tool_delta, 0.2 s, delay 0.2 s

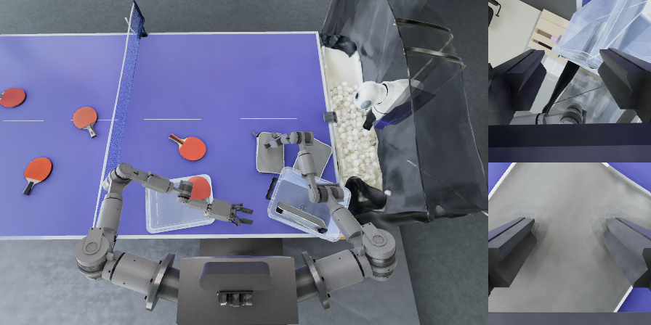R 169 1407 640, -21 91 35, 86 0 51, 59. L 30 1260 161, 95 25 -19, 6 45 89, 47. Camera 1448, 0 94 34, 100 0 0

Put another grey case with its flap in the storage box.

R500500500500500500501 L606471424493472449501
